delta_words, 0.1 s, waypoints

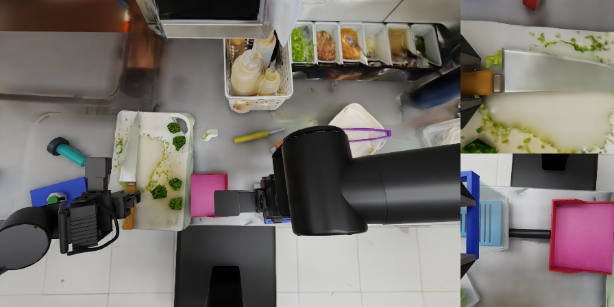R 98 566 -29, -2 100 -2, -6 2 100, 52. L -289 678 -31, 0 98 21, 100 0 1, 39. Camera 707, 1 99 14, 100 -1 0

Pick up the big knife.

R left 15 away 5 tipnear 1 tipleft 1 close 6 L down 2 near 4 tipaway 0 close 6
